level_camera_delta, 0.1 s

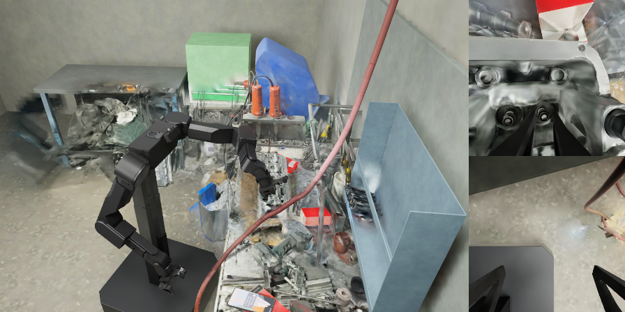R -286 1541 1100, 41 90 -16, -36 0 -93, 99. L 180 1103 1242, 38 90 -22, -10 -20 -98, 19. Base. Camera 1214, 0 56 83, 100 0 0

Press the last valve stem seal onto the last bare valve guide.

R500500500500500500500 L500494501501500500496 B500500500
